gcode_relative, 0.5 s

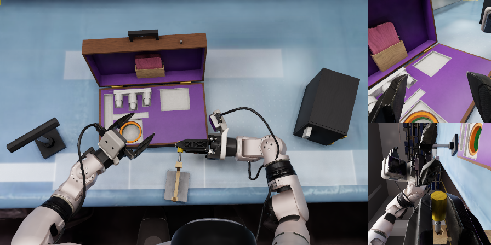R 270 41 108, 7 100 -3, 4 -3 -100, 13. L 318 139 107, 69 -68 -24, -71 -70 -5, 66. Camera 98 33 940, 27 0 -96, 0 -100 0

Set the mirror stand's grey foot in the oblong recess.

T1 G91 G1 X0.0 Y0.0 Z0.0 A0.0 B0.0 C0.0 S0.0
T2 G91 G1 X-48.4 Y-13.6 Z-22.7 A1.5 B2.5 C-19.2 S54.4
